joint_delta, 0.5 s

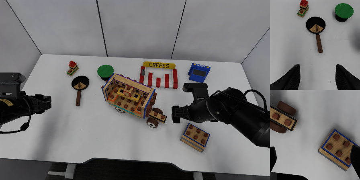R joints 27 80 -57 -5 53 23, 279 -177 173, 31 9 -95, 12 -99 -6, 98. L joints 5 51 -45 -6 44 5, 263 315 250, 67 -1 -74, 4 -100 4, 46. Camera 20 -8 695, 56 4 -83, 7 -100 0

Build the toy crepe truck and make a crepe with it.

R488506595420457764501 L547467498556559456501
